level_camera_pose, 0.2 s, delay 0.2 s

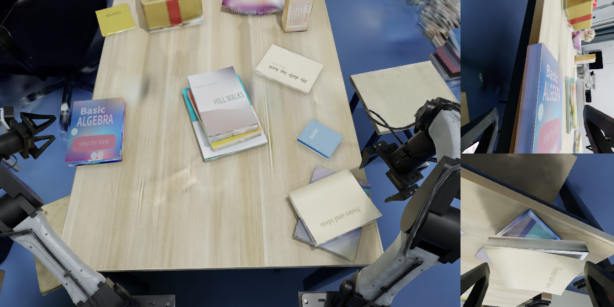R 356 758 324, -29 95 -11, 46 4 -89, 97. L -517 786 500, 60 41 68, 42 -89 16, 87. Camera 842, -1 88 47, 100 1 0
R589689331471595489546504411097 L371696375560541568542411516087

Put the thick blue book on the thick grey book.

R590693331466593486540501408098 L371704373565528571535407505087
